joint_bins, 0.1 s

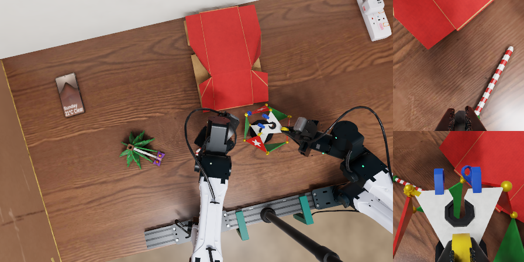R joints 20 54 26 -4 -27 -16, 256 -79 170, 55 67 -50, 77 -64 0, 10. L joints -22 77 57 -44 0 25, 301 141 151, 43 -16 -89, -67 -72 -19, 8. Camera 209 220 1043, 12 -3 -99, -23 -97 0

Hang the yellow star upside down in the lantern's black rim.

128 128 128 128 128 128 0 124 125 127 138 132 122 0
